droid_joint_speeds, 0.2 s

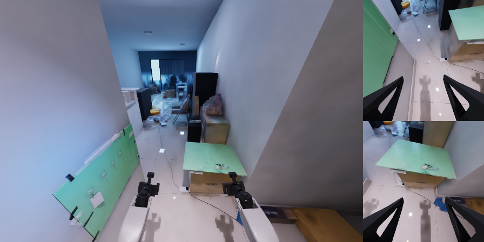R joints 6 -8 -1 99 0 -39 -1, 600 -286 231, 81 -8 -59, 0 -99 13, 89. L joints -5 9 -1 -97 0 41 -1, 602 287 215, 78 9 -62, -2 -99 -16, 89. Torso joints -248. Base. Head 0 27. Camera 148 59 963, 89 0 -45, 0 -100 0

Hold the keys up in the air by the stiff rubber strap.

[0.00, 0.00, 0.00, 0.00, 0.00, 0.00, 0.00, 0.01, 0.00, 0.00, 0.00, 0.00, 0.00, 0.00, 0.00, 0.01, 0.000, 0.041, -0.026, 0.01, 0.00, 0.00]
